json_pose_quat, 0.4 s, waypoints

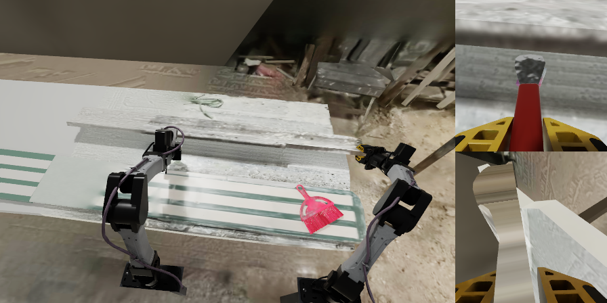R 567 -506 70, 78 40 -48, -55 6 -83, 20. L 498 326 77, 69 5 -72, 5 -100 -1, 20. Camera -86 48 951, 56 3 -83, 8 -100 1
{"right": {"position": [0.567, -0.506, 0.070], "rotation": [0.470, -0.657, 0.557, -0.195], "gripper": 0.020}, "left": {"position": [0.498, 0.326, 0.077], "rotation": [0.017, -0.926, -0.022, -0.375], "gripper": 0.020}}

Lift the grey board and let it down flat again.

{"right": {"position": [0.567, -0.508, 0.100], "rotation": [0.496, -0.632, 0.562, -0.195], "gripper": 0.000}, "left": {"position": [0.437, 0.324, 0.074], "rotation": [0.009, -0.943, -0.019, -0.333], "gripper": 0.000}}
